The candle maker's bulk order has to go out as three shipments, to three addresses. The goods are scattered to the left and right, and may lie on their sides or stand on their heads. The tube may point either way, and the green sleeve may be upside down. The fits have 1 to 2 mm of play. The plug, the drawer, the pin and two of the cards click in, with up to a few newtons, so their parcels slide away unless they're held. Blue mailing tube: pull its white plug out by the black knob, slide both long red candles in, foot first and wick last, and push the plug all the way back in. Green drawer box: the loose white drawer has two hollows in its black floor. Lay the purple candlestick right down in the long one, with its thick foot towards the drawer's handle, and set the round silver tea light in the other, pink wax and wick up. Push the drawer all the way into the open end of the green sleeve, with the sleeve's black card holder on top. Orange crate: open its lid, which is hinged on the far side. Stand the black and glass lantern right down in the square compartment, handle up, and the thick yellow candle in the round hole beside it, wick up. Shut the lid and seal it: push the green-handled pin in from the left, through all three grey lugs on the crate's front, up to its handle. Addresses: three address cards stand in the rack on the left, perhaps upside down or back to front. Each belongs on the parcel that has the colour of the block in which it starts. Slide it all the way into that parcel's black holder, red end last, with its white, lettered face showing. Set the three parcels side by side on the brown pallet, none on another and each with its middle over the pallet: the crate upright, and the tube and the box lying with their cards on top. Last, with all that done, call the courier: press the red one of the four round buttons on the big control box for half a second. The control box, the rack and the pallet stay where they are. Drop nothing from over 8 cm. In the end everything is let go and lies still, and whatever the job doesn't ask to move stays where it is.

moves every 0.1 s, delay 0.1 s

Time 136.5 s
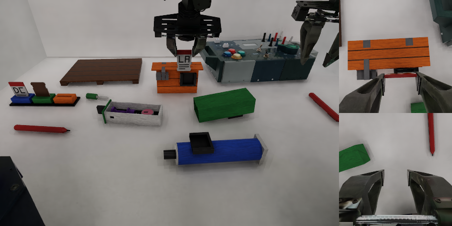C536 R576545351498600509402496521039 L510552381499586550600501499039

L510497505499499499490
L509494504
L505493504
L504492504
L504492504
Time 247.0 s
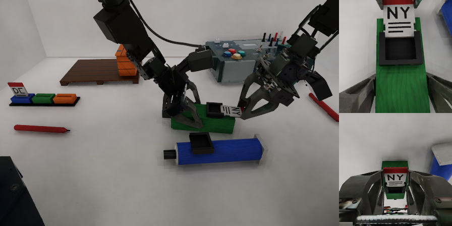C536 R539572344455589504512501599039 L518579346563577493487501401057

R491499502
R491499503
R491499502
R491499502
R490500502
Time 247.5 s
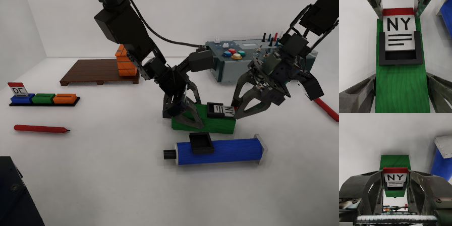C536 R537572344455589504512502599039 L519579346563577492487501401057

R490499502
R500500500500500500490
R500500500
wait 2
R501499501500500495490
R502498501500499491490
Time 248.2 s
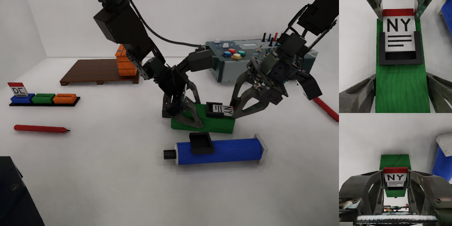C536 R536572344456589504513502599039 L518579346563577493488501401057

R502498500500498493490
R502499501501498496490
R501499501
hold
hold
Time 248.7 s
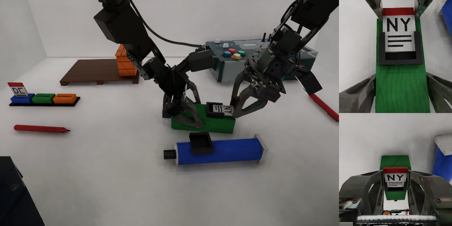C536 R537572345462592503512502599039 L518579346563577493488501401057

hold
R501498501
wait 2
R499499501
R497498501
R494498502
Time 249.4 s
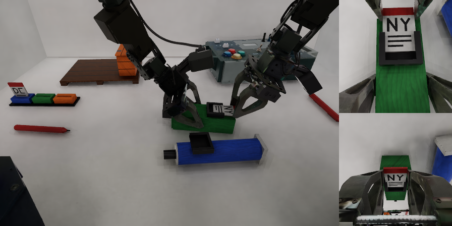C536 R537572344462592503512501599039 L519579346563577493488501401057

R492498502
R491499502
R490499502
R490500502
R490499502
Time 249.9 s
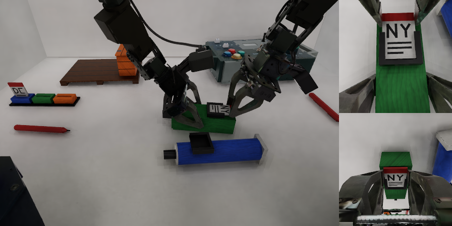C536 R534571345462593504512501599039 L519579346563577493488501401057

R491499503
R489499503
R488499504
R486499502
R484499502 L502500498
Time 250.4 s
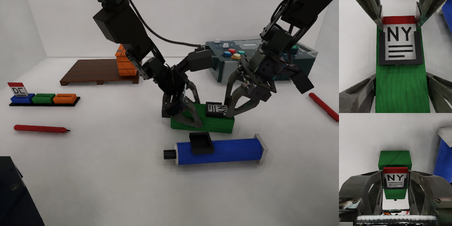C536 R533572345463593504512501599039 L518579347563577493488501401057

R483498502 L503500498
R500500500500500500490 L503500497
R500500500 L503500496
L504501496
L503500496
R500501500500500500515 L504500498
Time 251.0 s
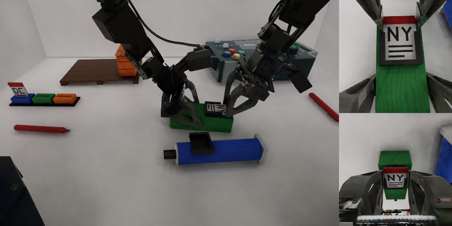C536 R532572346464593504512501599039 L518579347563577493488501401057

R500502500499500500515 L504500499
R500503499499501500510 L504500499
hold
R503495498 L500500502
R506489495
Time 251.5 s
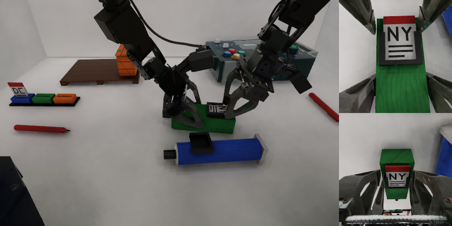C536 R533572346464593504513501599052 L519579346563577492487501401057

R511477495
R517469494500500500500
R520476493500498500500
R518485492501495499500
R517494491501495499500
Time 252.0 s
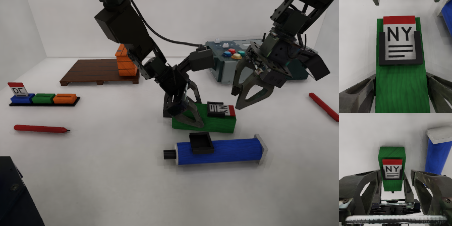C536 R537563342464593502509501600052 L519578347563577493488501401057

R517499488500494499500
R517500487500495499500 L499485500
R517500487500495499500 L498471499
R515500488500496499500 L497458501503498499490
R514500490500497499500 L495453504505497499490
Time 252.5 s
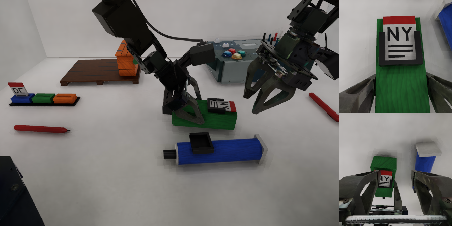C536 R543563337465594499500501600052 L519574346563577492489500401057

R512500491500497500500 L492454505506495500490
R510501494 L494467504505497500490
R509500494500499500500 L489470509505494501490
R510500493499498499500 L483469513504490501490
R511500491499497499500 L479464518506488501490
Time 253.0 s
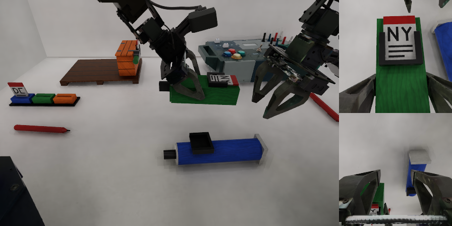C536 R546563334465594498495501600052 L517558348563578501496505400057

R509501493 L482474515505491501490
R497498489 L480478516504490502490
R486495484 L476477520503487503490
R481494481 L474476522504486502490
R477500479 L471477525505484502490
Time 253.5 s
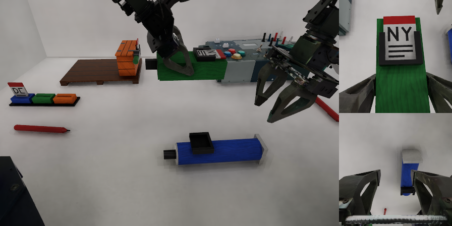C536 R544561328466594496493501600052 L508546357559579516515510402057

R476507478 L469479526504482502490
R480508481 L473483522504485502490
R483517484500501500512 L472485524504485502490
R486526486499501500512 L470486526504483502490
R489525489499501500506 L473487524504485502490
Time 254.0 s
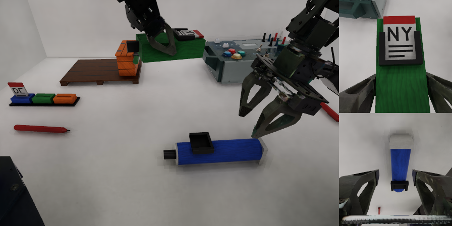C536 R535565322465594497492500600060 L498540365552580530535512407057

R495515494 L471489526504485502490
R500507496 L470488529504483501490
R502504497 L474487527505485500490
R502503496 L473486529505485500490
R502503497 L470488530505483500490
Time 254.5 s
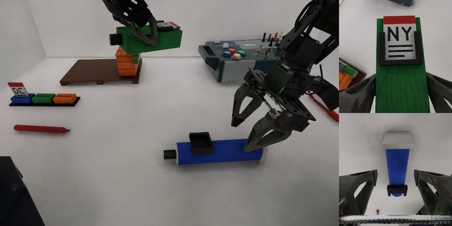C536 R533569320465594497493500600063 L486538374541581542556514418057

R502502497 L474489528505485500490
R502502498 L472491530505485500490
L470492532505484500490
L473495529504485500490
L470499529504485500490
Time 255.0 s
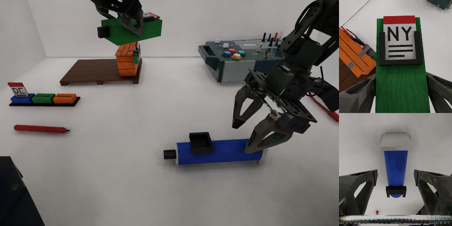C536 R533570320465594497493501600063 L474535384531579553574516435057

L469501531504484500490
L471500529504486500490
L470501530504486499490
L467504531504485499490
L469504531504485499490
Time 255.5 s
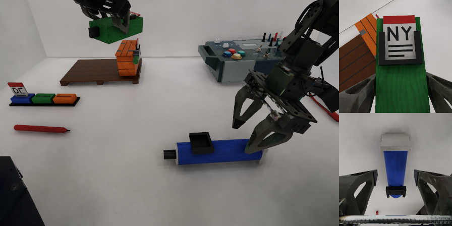C536 R534570319465594497493501600063 L461537395518577561588515456057

L468506531504486499490
L469508531504486498490
L467510532504486498490
L467513531504487498490
L469516530504487497490
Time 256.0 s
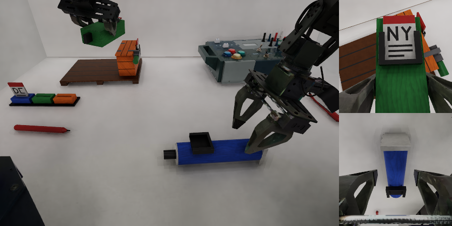C536 R534570319465594497493501600063 L449543405507576564596511475057

L471517529504488497490
L479510522504492498490
L481513520504493498490
L481519521503493497490
L480523522503492497490
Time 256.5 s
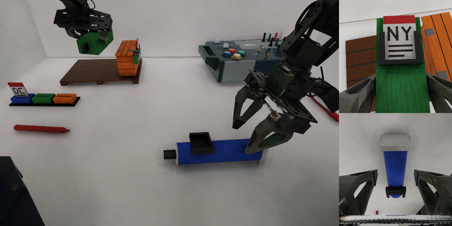C536 R534570319466594497493501600063 L440552413501575566599506492057

L482517517502494498490
L488514513502496499490
L493513511502498499490
L494513510502498499490
L494510508
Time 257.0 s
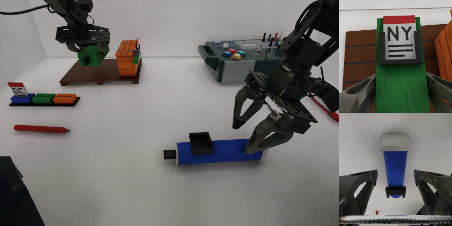C536 R534570319466594497493501600063 L435564417498577564600502501057

L494506508502499499490
L495504507
L495503507502499499490
L495502507
L495502507
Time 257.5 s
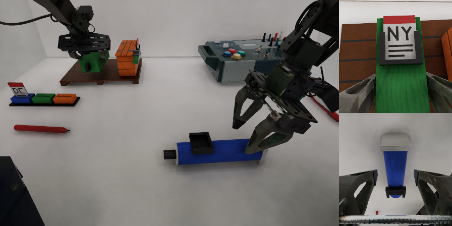C536 R534570319466594497493501600063 L434569418498578563600501503057

L495502507502499499490
L495499507
L496496506
L497494506
L496494505
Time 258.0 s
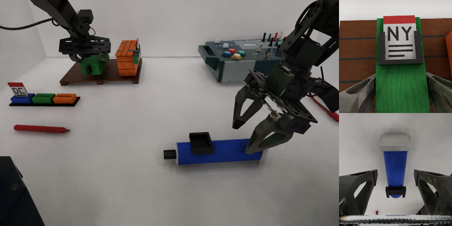C536 R534570319466594497493501600063 L433571418498578563600499504057

L496494505
L496493506503501501490
L497495504
L499495503
L500497502
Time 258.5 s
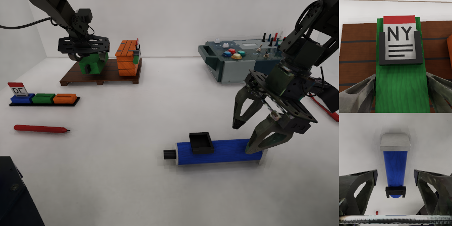C536 R534570319466594497493501600063 L432570419498577564600500503057

L501497501
L500498501
L501498501
hold
hold
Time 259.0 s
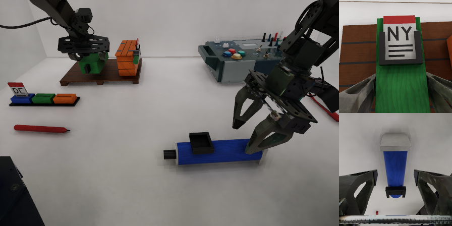C536 R534570319466594497493501600063 L432570420498577564600500503057

L500498501
hold
hold
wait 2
L500502500
L501504501500499501490
